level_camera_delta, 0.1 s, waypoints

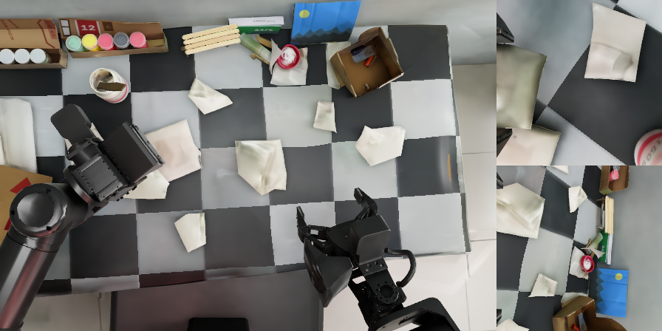R 190 730 -40, -24 61 76, 96 3 28, 105. L -185 840 0, 0 100 0, 80 0 60, 84. Camera 872, 7 100 2, 100 -7 0

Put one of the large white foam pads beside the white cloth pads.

L516500515500506500490
